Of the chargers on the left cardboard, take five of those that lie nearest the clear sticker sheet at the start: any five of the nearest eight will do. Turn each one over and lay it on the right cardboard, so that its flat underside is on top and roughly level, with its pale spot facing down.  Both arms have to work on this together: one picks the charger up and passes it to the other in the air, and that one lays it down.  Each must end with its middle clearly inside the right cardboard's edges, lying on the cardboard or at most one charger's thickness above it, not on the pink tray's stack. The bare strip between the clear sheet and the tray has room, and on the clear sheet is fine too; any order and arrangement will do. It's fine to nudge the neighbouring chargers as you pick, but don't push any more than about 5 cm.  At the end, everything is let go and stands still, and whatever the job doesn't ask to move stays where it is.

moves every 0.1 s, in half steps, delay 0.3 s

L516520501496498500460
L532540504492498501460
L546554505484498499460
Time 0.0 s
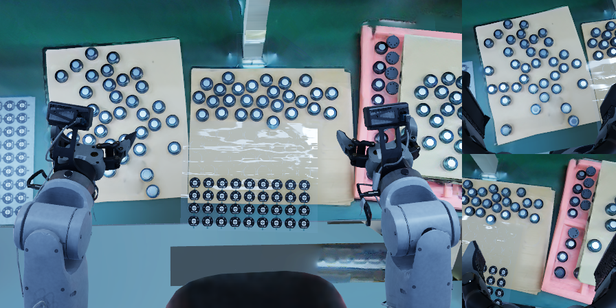C579 R566769316487561578599502515121e577764195 L442768316510560579599501487121e436760193

L548556506480496499460
L546550505482496501460
L546552505482498501472
L546556507480496501488
L542552507480496501500
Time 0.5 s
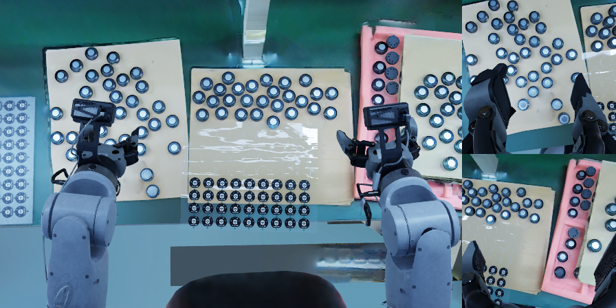C579 R566769316487561578599502515121e577764195 L451780317506570571600501491046e440761197

L544552505480496499500
L542558505480496501500
L540556505482496501500
L536554505482496501500
L532552504482496501500
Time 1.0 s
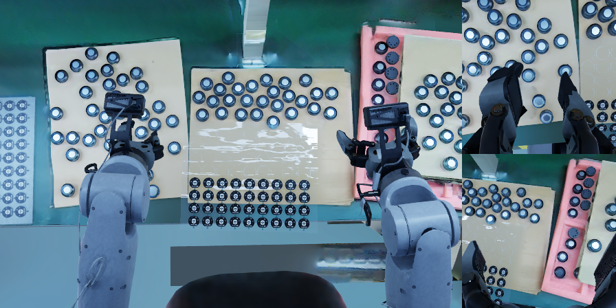C579 R566769316487561578599502515121e577764195 L461795318503582557600500495035e447761205

L528544504484498501500
L524536504488498499500
L516530503488498499500
L510524503488498501500
L506518502492496501500
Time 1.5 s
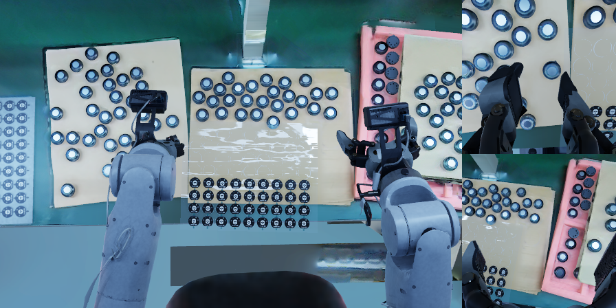C579 R566769316487561578599502515121e577764195 L468807318501590544600500499035e452759213

L506516502494498500500
L504514500494498500500e493496516
L504512502494498500500e491496517
L502512502494500502500
L502514502494500502500
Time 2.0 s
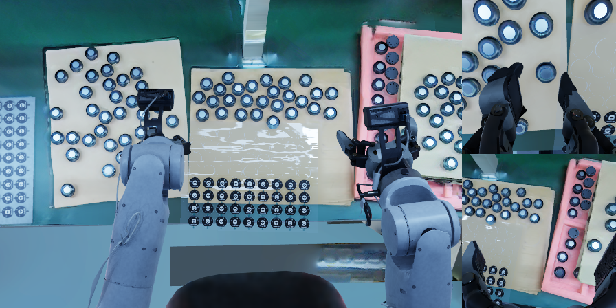C579 R566769316487561578599502515121e577764195 L470813318500593537600500501035e453758217

L502508502
L504502500
hold
hold
hold
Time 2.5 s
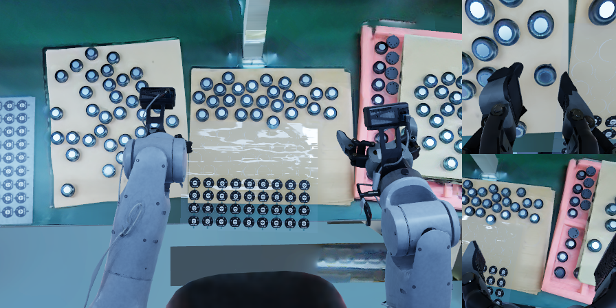C579 R566769316487561578599502515121e577764195 L470815318499594534600501501035e453758220

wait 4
L502514498
L504528496
L504532494
L502530494
L500522496
L500516496
L500510498
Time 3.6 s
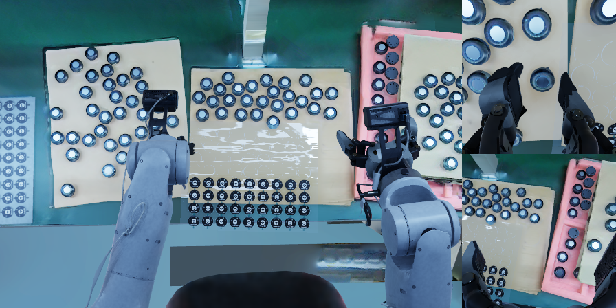C579 R566769316487561578599502515121e577764195 L471820318499594534600501501035e453758220

L500506498e488500503
L500504498500498498479e486500503
L496502502500500500479
L496500502500500500487
L496500502500500500488
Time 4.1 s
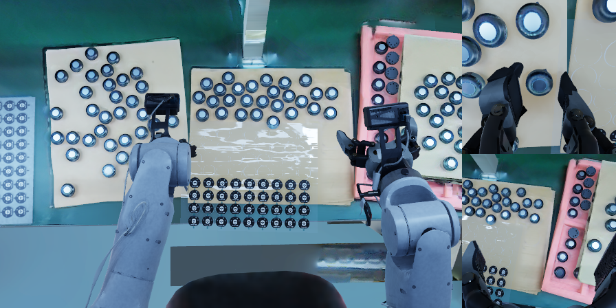C579 R566769316487561578599502515121e577764195 L472822318500594534600500501027e452758220

R488502497502496502460 L498490500498500494488
R476506494502492504460 L500478500499500490490
R463512489503482508460 L502466500498498476490
R453512488505474510460 L506462496495500464490
R459518487505474510463 L502458498493498461490
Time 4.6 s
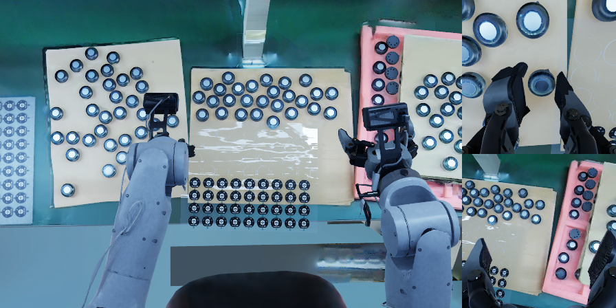C579 R564769316485560578598503517090e577764194 L472820318503594533600496501027e451758220

R459516489505474510477 L504458498493498463490
R459518489505474510492 L510456501495498462490
R459516489507474513500 L510456499495498462490e475500506
R459518489505474512500 L512458497495498462490e471500506
R459518489505474510500 L512460497495498464490
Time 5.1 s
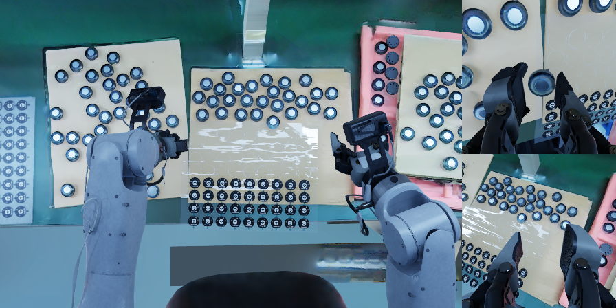C579 R551771313459552575590511542041e579763191 L475810316536589527593463502027e449758220

R455514491505474510500 L516462495493500463490
R455514491505474510500 L520462495493500461490e477498506
R454512493507472511500 L524462496493498459490e472498504
R454512493507472513500 L519470493493498463490
R454512493505474512500 L523470492493500463490
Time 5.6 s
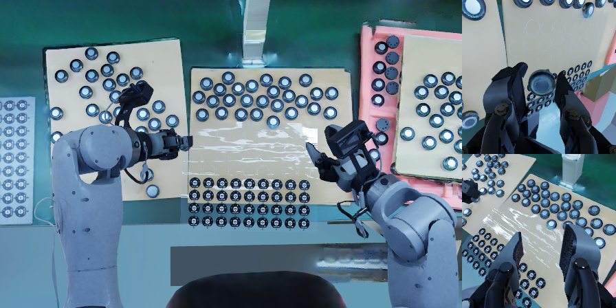C579 R539775311436542565575517563041e582763192 L481799315566572523573432505027e446757222

R454514493505474510500 L527466492493500461490e486500501
R454512495507472511500e535492541 L531466492493500459490e480500499
R454510497507472513500e541488547 L527474490493500463490
R456516495505472508500 L531476490493500463490
R458514495505474508500 L533476492493500463490
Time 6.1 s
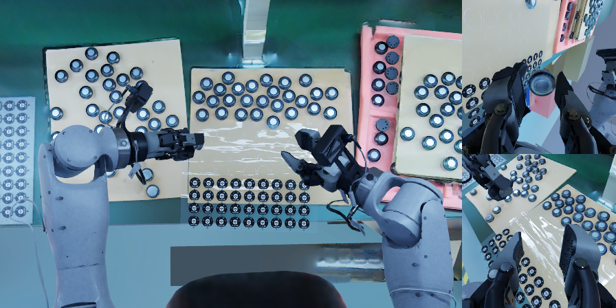C579 R527777308417528549555520581041e585763199 L488790313587546519545411510027e443757223

R474506500504484506500e523488536 L520486495496500476490e480500499
R476504502504488506500e529486536 L518488497495500480490e472500496
R476508498504484504500 L517496489495500482490
R476510498502486504500 L521494492495500482490
R480504503504490504500 L516494495495500484490e488498501
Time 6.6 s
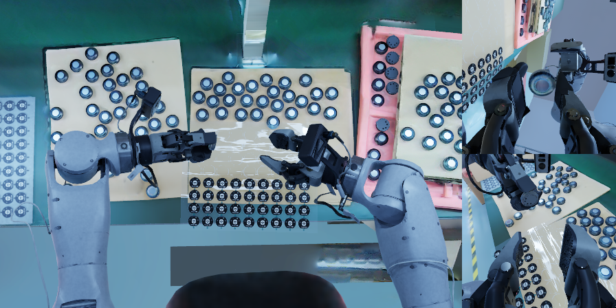C579 R517779307407519531535519592041e591760210 L495784311596520518518403514027e442757223

R482502501504488504500e533478541 L512494497497500484490e480498505
R488504501502488502500e541470547 L510500495497502486490
R492508501502488502500 L512500497495500486490
R490506501504488502500 L514496499497500484490
R490506501504488502500 L512494499497500484490e485494511
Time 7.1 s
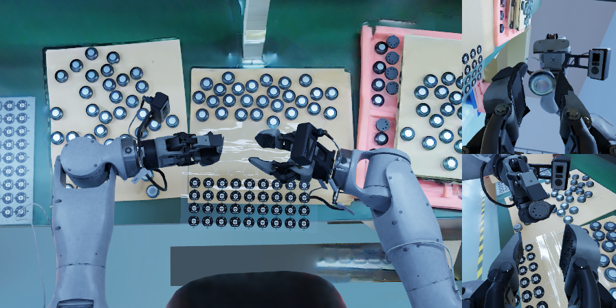C579 R512779307404514523525518595041e595757218 L499783310598507517504402517027e439757223

R496504502502494500500 L506496500497500490490e479496506
R502506502 L500506496
hold
hold
hold
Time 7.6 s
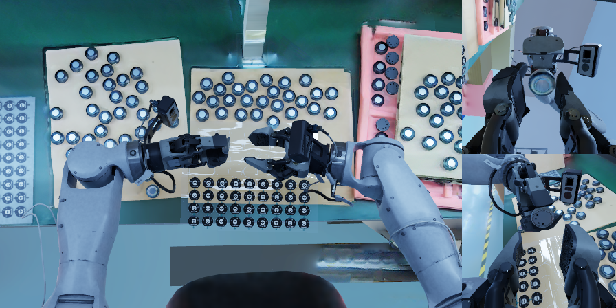C579 R510780307402511516518517597041e599752226 L501782310598498517494402519027e439756225

R476506502
R452514504
R446510502
R458502505e494490530 Le476496502
R476500504e510480531 Le470496502
R490506499 L500506496
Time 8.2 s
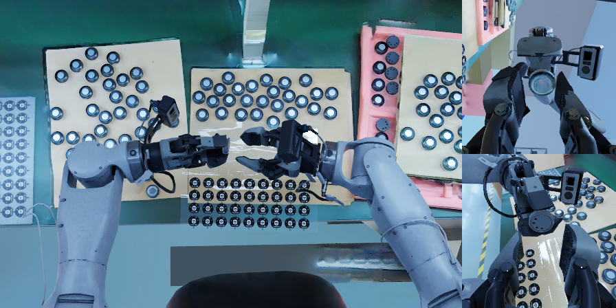C579 R503782308402512516518517597041e596753228 L501782310598498517494402519027e438756225

R498506502500498498473
R498502502500500500473
R498498500500500500484e509488513
R498500500500500500488e511488511 Le480496503
R500500498500498500488 L502500500500500500514e484496503
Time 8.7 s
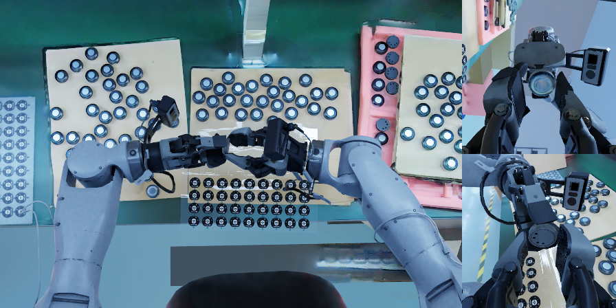C579 R500782309402512516518517597028e596751232 L501782310598498517494402519027e435755225

R498500498500498500488 L500502498500502502508
hold
hold
hold
hold
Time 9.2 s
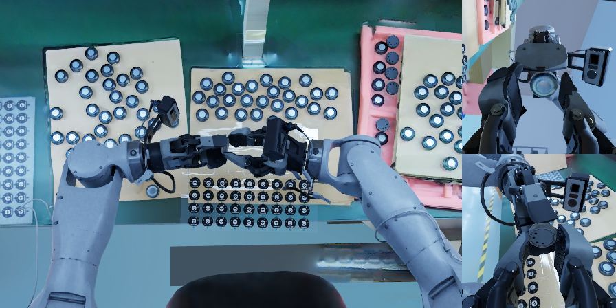C579 R499782309402511516517517597028e597750233 L501782309599498517495402519035e433755225

R514502501498502494490 L488504501502500506500
R524502500497502490490 L478506502501500512500
R536504499494502479490 L464510503504500524500
R544508499492504469490 L456514499507500535500
R546508501493504465490e554456506 L452516496507500539500e433486481
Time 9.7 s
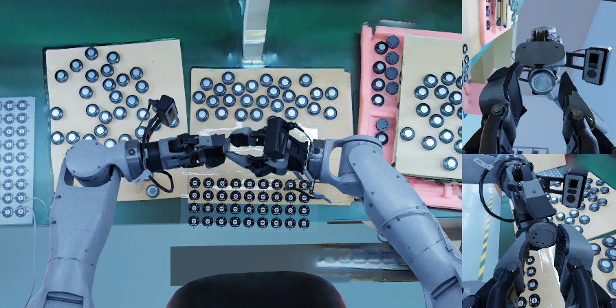C579 R502783309402515516519518597028e600748233 L499782310599502517499402519034e430754225

R546510503492504467490e545456509 L456518493507500539500e433482483
R546516505493504465490 L457522489507502541500
R544516507491504465490 L459522489507502541500
R540514507490502467490 L459522491507502539500
R539516509492504467490 L459524489507502539500
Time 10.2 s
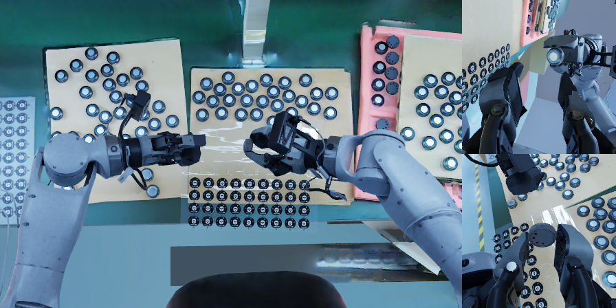C579 R514787310414548518530520593028e610740234 L486788310591537519535407513034e416751221

R539518509492504467490 L459526489507500539500
R537518509490504467490 L461526487507502539500
R535520511491504465490 L463528487505502538500
R531520510492502467490 L463528487507502539500
R527522510492502469490 L465528487507502539500
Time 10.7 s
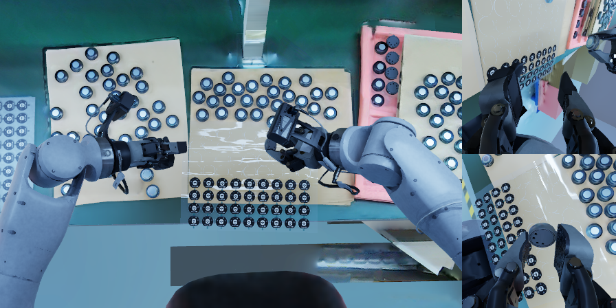C579 R524793312432571516540518590028e612735237 L476794309574563522563423508034e408747219

R531526512490504467490 L467530488507502539500
R529526512490504467490 L469532488507502539500
R527526514490504467490 L469530490507502537500
R525530512490504467490 L471532488505502536500
R519530509492504469490 L475534490505502536500
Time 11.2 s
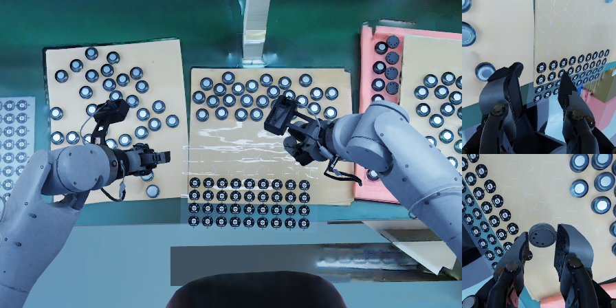C579 R534800314458590511548512587028e608733244 L465802306547584526587450504034e403744218

R508518507495502482490 L488520493504502522500e506504502
R504516504495500484490 L492518493503502518500e508506501
R510520505493502481490 L492522493503500520500
R506520504495502484490 L497522492503502518500
R504516504497502486490 L498516494501502514500
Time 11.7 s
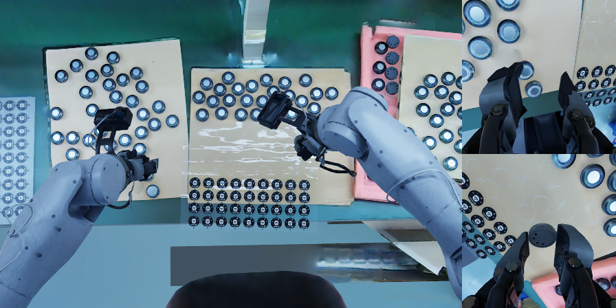C579 R540806316480598505553506585028e601733250 L458809305522593530597476503034e402743219

R500508500499500492490 L500510496501502508500
R498508500497500492490e489484517 L502510498501502508500
R500510502495500488490e482480523 L500512498501500512500
R502510504497500486490 L502514496501500516500
R500510502497502486490 L502514498503502516500
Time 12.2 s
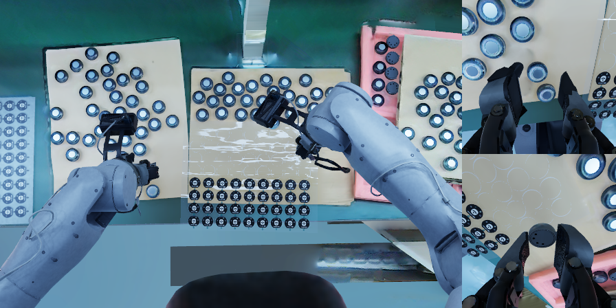C579 R541810316491600501555504583028e595732254 L456812304511594532599488502034e403743221

R500512500497502488490 L502514498503502514500
R496506502498500494490 L502508496499500508500e514510497
R496502502e493488510 L504504496e510510495
Re499488508 L504502498
L500502496
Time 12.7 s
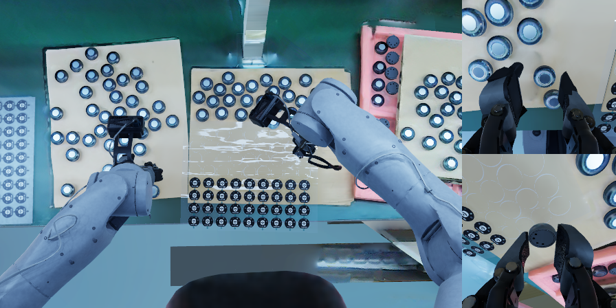C579 R542813317502600499557500582028e590730258 L456815304499594534600501501034e405744223

L502502496
L502502496
hold
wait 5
R500510500 L502514498
R500522500 L504526496
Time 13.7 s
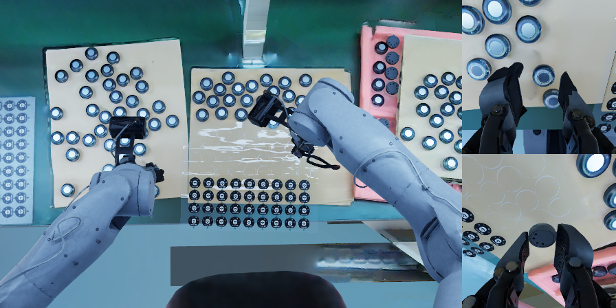C579 R542813317502600499556500583028e590729259 L456815304499594533600501502034e407745222

R500528496 L500532494
R500528494 L500530494
R500520496e492494505 L500522496e513514485
R500516498e493490508 L500516498e513514487
R502506502 L498510500
L496506500
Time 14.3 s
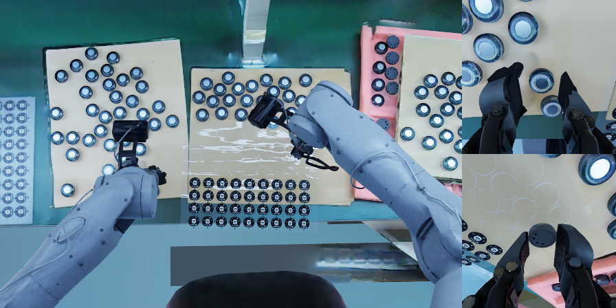C579 R541818317501600499557500582028e588730259 L457821303499594534600501501034e408747221

R498500500500500500514 L496502502502500500479
R498502500500500500514 L498502502502500500479
R498502500500498500510 L498502502500500500487
L498500502500500500488
R500490500502500504500 L500488502498500494488
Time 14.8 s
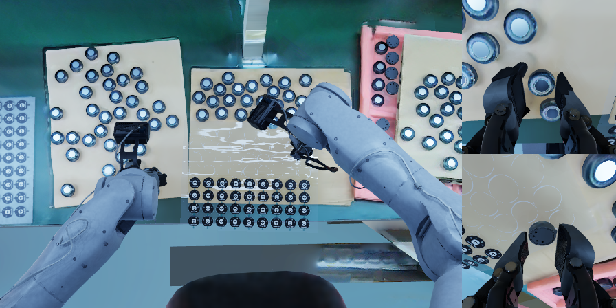C579 R542819317502600499556500583039e588729259 L457823303499594534600500501027e410748220

R498478500503498510500 L500476502499500488490
R496464498506496523500 L506460504498500476490
R496456498510496531500e570480477 L512454503495500466490e490500477
R496456494510496533500e572482469 L516450507495498464490e495504480
R498456494510496531500 L520454507495496462490
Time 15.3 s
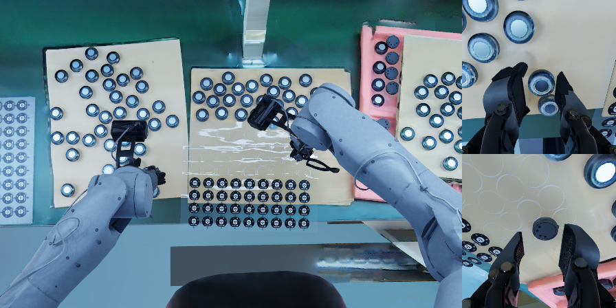C579 R540815317494600501554502584040e593728257 L459818303510594532599490500027e408748218

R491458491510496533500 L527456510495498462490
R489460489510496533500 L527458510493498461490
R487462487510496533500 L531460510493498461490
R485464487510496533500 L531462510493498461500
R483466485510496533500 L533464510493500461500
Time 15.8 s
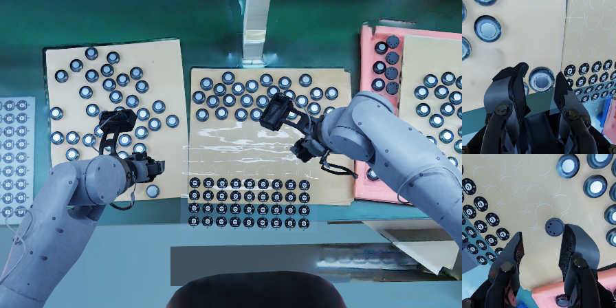C579 R536804315463593510549510587040e607725250 L466806305542587526590456503016e408748215

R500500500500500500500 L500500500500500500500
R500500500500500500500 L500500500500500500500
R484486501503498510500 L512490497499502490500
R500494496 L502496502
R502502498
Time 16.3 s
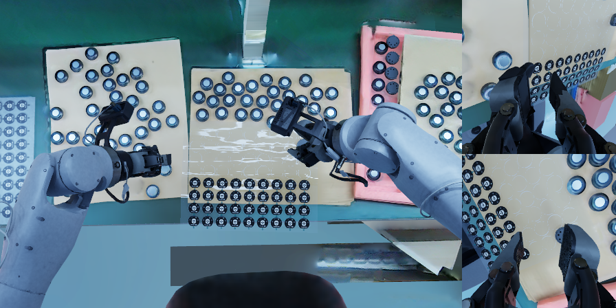C579 R532798314448584513545513588040e613725245 L471801305558578523580440504015e410750215

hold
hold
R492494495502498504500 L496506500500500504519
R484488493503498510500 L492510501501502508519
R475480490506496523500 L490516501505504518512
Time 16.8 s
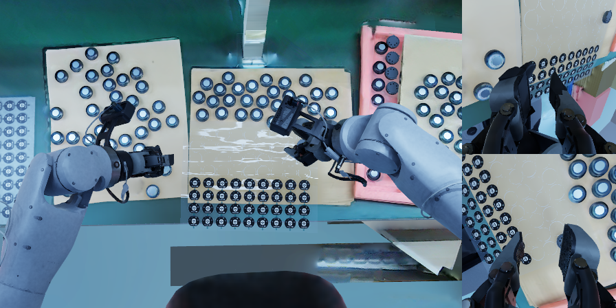C579 R532797314446583514544514588040e614725244 L471800306560577523578438505015e410750216

R471478490510496531500 L486520505506504527500
R473480488509496535500 L492518503508504529500
R471480486509494535500 L494518504508504529500
R473480488510496533500 L496520500508506529500
R473480490510496533500 L496520502508506529500
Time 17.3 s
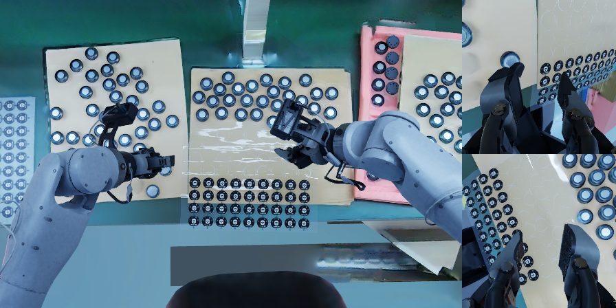C579 R524791312426565517536517592040e615727241 L468806306544586525589455501033e409749217

R473480488509496535500 L498520502508504529500
R473482490508496533500 L500518502506504527500
R483492491503496518500 L506510500503504516500
R484492495503498516500 L504508502503504514500
R480486495506498521500 L498512502505502516500
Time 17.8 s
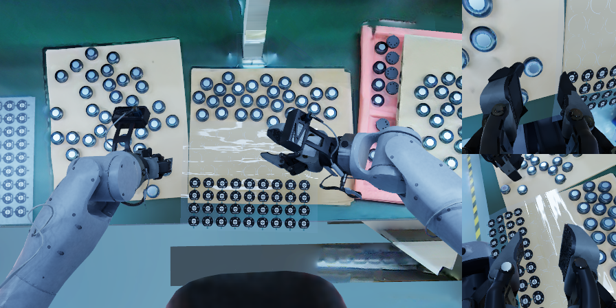C579 R517785309410540518527518595040e615731237 L466811306523593529597477497033e410748220

R482492493505498518500 L502512500503502514500
R486494495503498514500 L502508500503502510500
R492496497502498506500 L500502502502502506500
R492496497503498508500 L500504500501502508500
R490492497505498514500 L500506502503502512500
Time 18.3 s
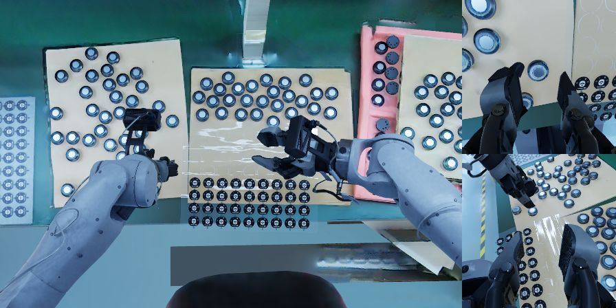C579 R513782308405525517522518596040e613735237 L466814306513594531599488495033e412748223

R488496497503498516500 L502508500503502512500
R488496495503498516500 L502506502503502512500
R490496497503498510500 L500504502503502510500
R496500498
R498500500
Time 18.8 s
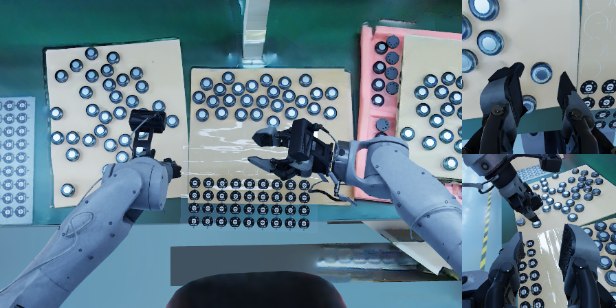C579 R511780307402513516518517597040e610737237 L466815306504594533600498493033e413748224

hold
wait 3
L500512498
L502526498
L502532496
L502530494
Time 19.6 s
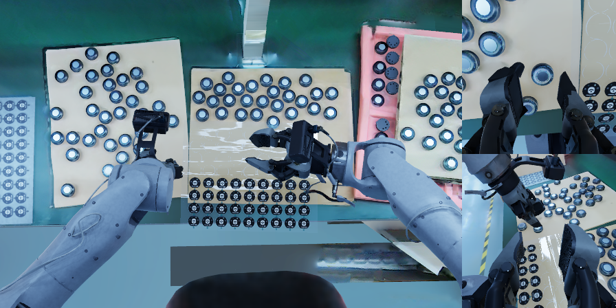C579 R510781307402512516518517597040e609739237 L466816307502594534600500493033e413748225

L500522496
Re503486510 L502516496
Re505484512 L502510498
R504502502 L502506496
R504500504 L502504496498502500480
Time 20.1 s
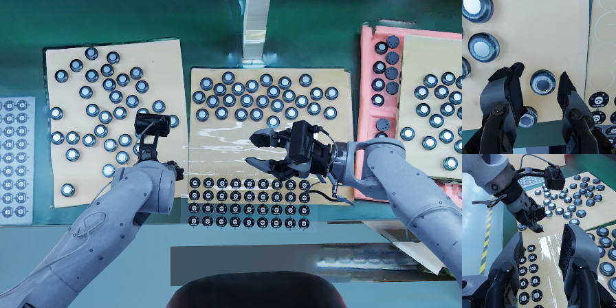C579 R510780307402511516518517597040e609738237 L466822307502594534600500493033e415749224

L502504498498502500480
L500502500500500500488
L500502498500500500488
R502498500 L502492498498500494488
R504498500 L502480498497500488490
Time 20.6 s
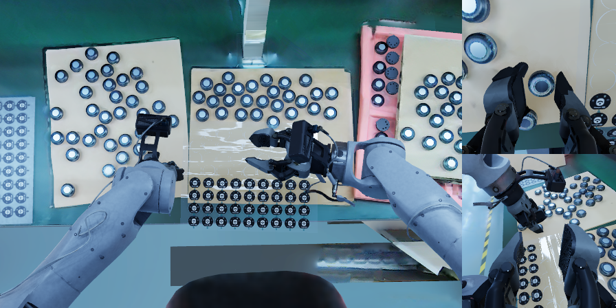C579 R510781307402512516517517597040e610737238 L466822307502594534600500492026e415749224

R506498498 L502464502496498476490
R508498497e508486507 L506456504495498466490
R508498497e509484509 L505454508493496463490
R510500497 L507454509493496463490
R510498497 L511456509493496461490e503508484
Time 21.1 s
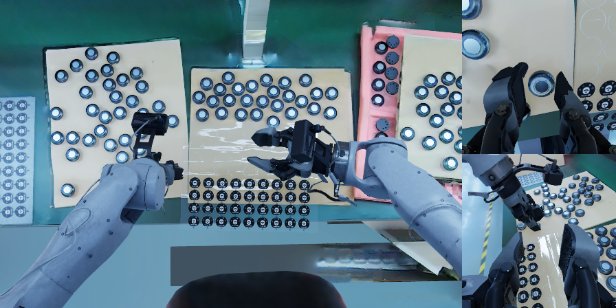C579 R512780307402511516518517597040e610736238 L469816306519594530598483493026e413749222

R508498497 L514458507493496461490e507510484
R508498497 L520460507493496461490
R508498497 L521462508493496463490
R508498497 L523462508491496463490
R506498496e506486506 L523464508491498461490
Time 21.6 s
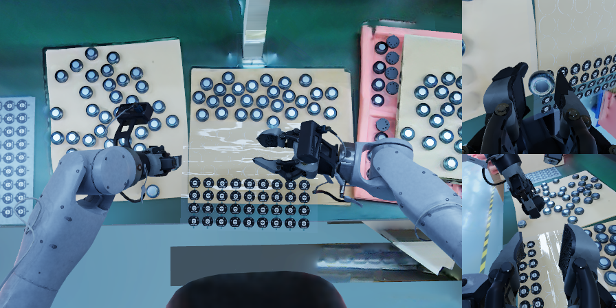C579 R514780307402512516518517597040e612734239 L474805307550583524586449497026e413750219

R500500498e503486510 L525464510493498461490
R494500500 L525466510493496461490
R490500501 L529466510491496461490
R488500501 L529468508491498461490
R486502501 L533466508493498461490
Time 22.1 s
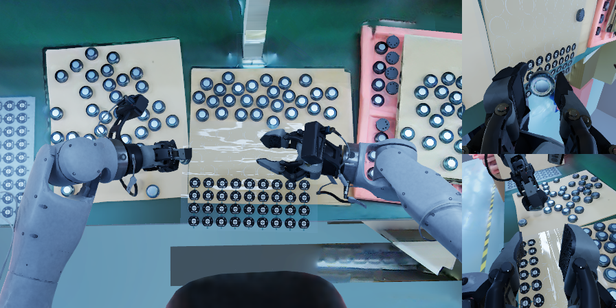C579 R515780307402512516518517597040e613732240 L482796308576562519563422503026e417752219

R488500501 L533468510493496461490e517502513
R488500499 L535470509491498461490e517502513
R488500501 L534476507491498465490
R490500499 L522484504495498480490
R492500499e497492512 L518488503497498482490
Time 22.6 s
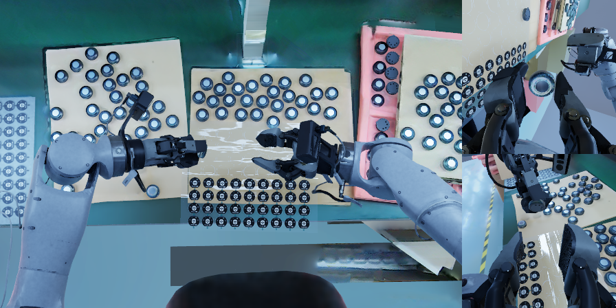C579 R513780307402512516518517597040e612732241 L491787309593533517532406511026e423754221

R492502499e497490512 L520486503496498478490
R492500499 L522490502495500480490e507498511
R492500499 L516490503497500484490e497496512
R494500500 L512496503497500488490
R494500500 L512496501497498486490
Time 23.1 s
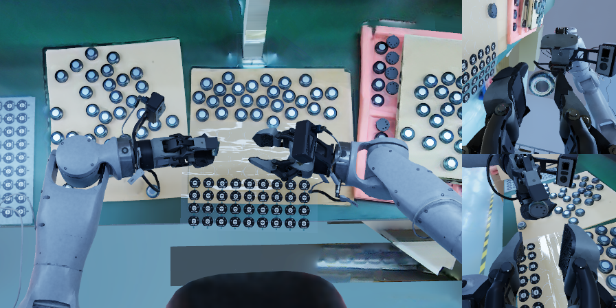C579 R511780307402512516518517597040e611732242 L497783310598514516511402515026e428755223

R494500500 L514494501497498484490
R494500500 L512496501497498482490
R496500500 L510496503497500486490
R496500500 L506496502498500494490e495496510
L500494504e488496505
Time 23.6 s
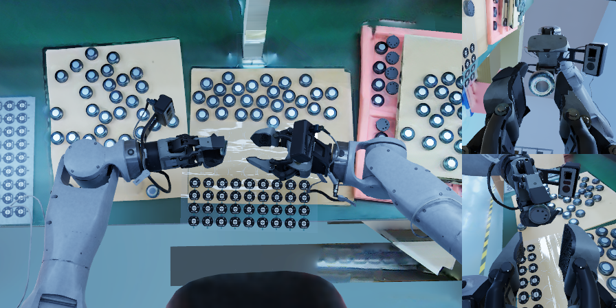C579 R511780307402512516518517597040e611732242 L500782309599501517498402518026e429754225

hold
hold
L500498504
L500498504
hold
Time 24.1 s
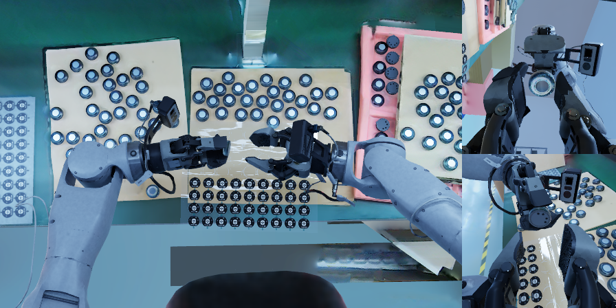C579 R510780307402512516518517597040e610732243 L501782309599498517495402519026e430754226

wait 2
R476506502500502502500
R450512502
R446510498
R458506499
R478504500
R488502499 Le484494505
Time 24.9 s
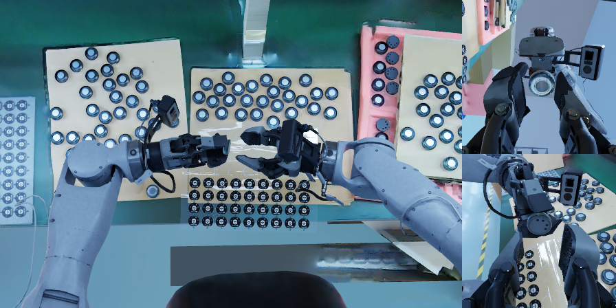C579 R503782308402511517518517597040e607734244 L501782310599498517495402519026e429754226

R496502500498500500475 Le482494505
R498502500498500500475 L498504496
R498502498500498500484
R500500498500500500488
R500500498500500500488 L500498500498500498514
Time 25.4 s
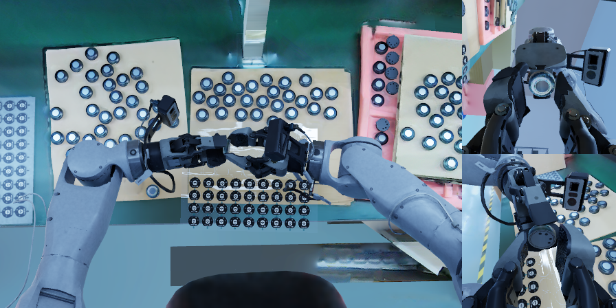C579 R500782309402511517518517597027e604735245 L501782310599499517495402519026e428753227

R500500498500500500488 L502498500498500498508
L502500500500500500505
hold
hold
hold
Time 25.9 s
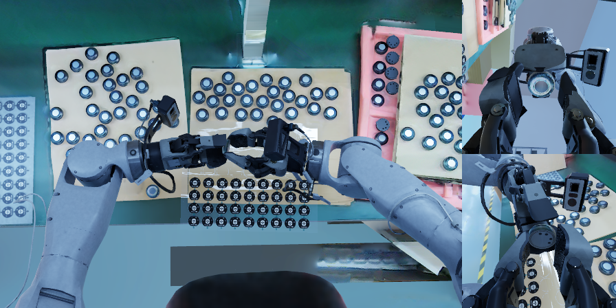C579 R500782308402511517518517597027e604735245 L501782310599498517495402519034e427753227

R510500499498500496490 L488502501502500506500
R520502497497500490490 L476504502503500512500
R532504502496504478490 L462510499504500524500
R538504505492506469490 L458516495505500534500
R538504507490504467490 L455518491507500539500
R537508509492504467490 L457520487507500539500e439480479
